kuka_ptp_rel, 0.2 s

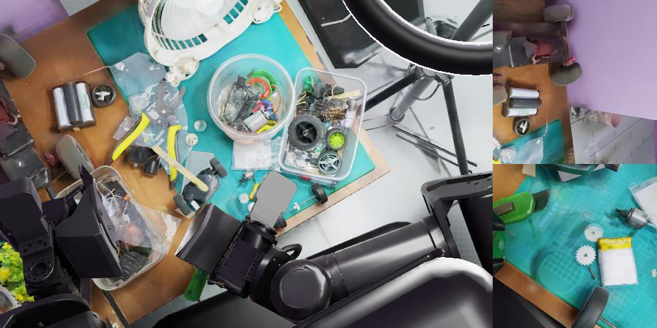R joints -14 -11 82 -90 -118 -48 -65, 260 45 17, 17 10 -98, -84 -50 -19, 23. L joints 14 13 -2 -123 11 55 -3, 465 213 180, 80 -16 -59, -19 -98 0, 105. Camera 168 58 1246, 16 -9 -98, -51 -86 0

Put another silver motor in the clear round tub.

R: PTP_REL {A1 -0.01, A2 -0.05, A3 0.05, A4 -0.20, A5 0.40, A6 0.08, A7 -0.12}
R: GRIP(0.0)
